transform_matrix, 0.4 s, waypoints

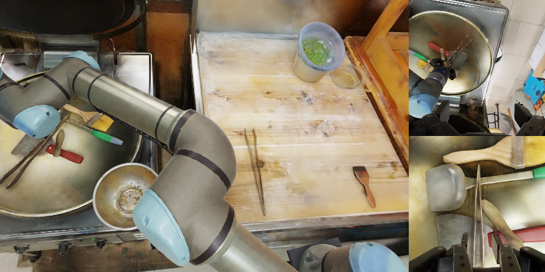R 562 317 69, 12 2 -99, -66 -75 -10, 34. L 376 476 493, 50 1 -87, -1 100 0, 87. Camera 79 1 830, 45 -21 -87, -23 -97 12
right matrix: 0.743 -0.659 0.119 0.562 -0.665 -0.746 0.023 0.317 0.073 -0.097 -0.993 0.069; gripper: 0.034
left matrix: -0.868 -0.010 0.496 0.376 -0.006 1.000 0.008 0.476 -0.496 0.004 -0.868 0.493; gripper: 0.087

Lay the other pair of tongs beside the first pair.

right matrix: 0.749 -0.651 0.121 0.539 -0.658 -0.753 0.025 0.343 0.075 -0.099 -0.992 0.057
left gripper: 0.088
